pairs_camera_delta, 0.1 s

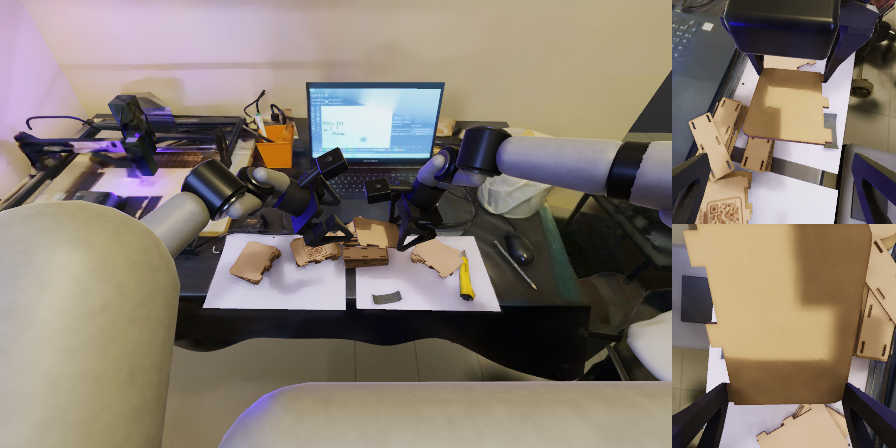R 125 18 668, -33 69 65, -10 -71 70, 71. L 8 -11 614, 75 31 58, 24 70 -67, 89. Base. Camera 624, 0 -70 -72

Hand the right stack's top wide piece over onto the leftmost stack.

R: position x=-3 y=-1 z=-1 rotation rx=+0.1 ry=-1.1 rz=-0.5 grip=-7 | L: position x=+2 y=-2 z=-1 rotation rx=+0.4 ry=+0.5 rz=+1.0 grip=-1 | base forward=+0 left=+0 turn_left=+0.0
